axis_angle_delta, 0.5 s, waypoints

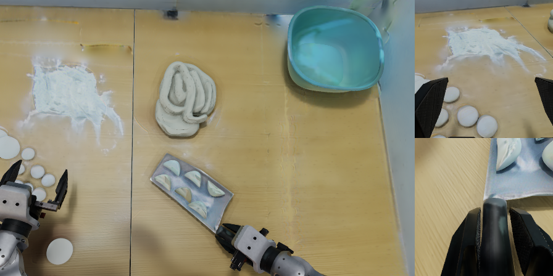R 166 -130 30, 46 65 -60, 81 -58 0, 24. L 297 221 79, 92 -22 -32, -23 -97 1, 82. Camera 168 24 839, 24 -15 -96, -4 -99 15

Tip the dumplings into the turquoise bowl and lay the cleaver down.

right position: 0.4 0.5 0.8; rotation: 0.67 -0.74 -0.01 2.1; gripper: 0.0
left position: 0.0 0.0 0.0
